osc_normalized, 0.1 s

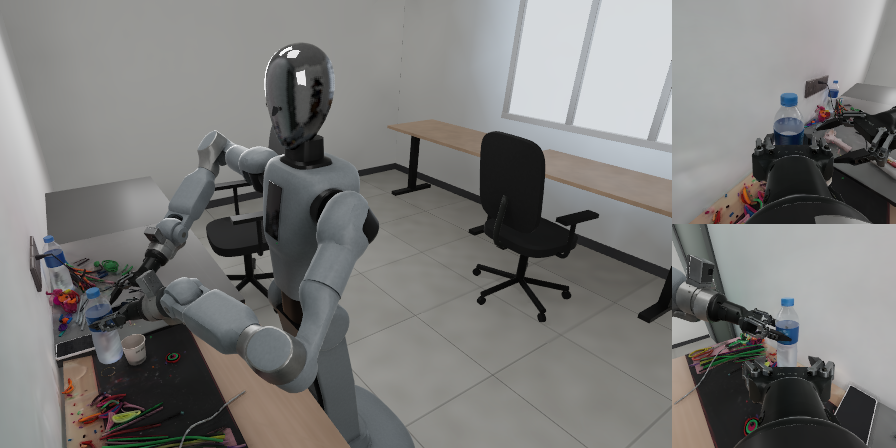R 465 -233 192, 71 60 -37, 64 -77 -1, 91. L 527 -185 211, 60 -71 -38, -77 -64 -1, 62. Camera 549 940 927, -52 -74 -42, -82 57 0

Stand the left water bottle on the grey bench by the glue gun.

[0.000, 0.000, 0.000, 0.000, 0.000, 0.000, -0.80, 0.000, 0.000, 0.000, 0.000, 0.000, 0.000, 0.12]
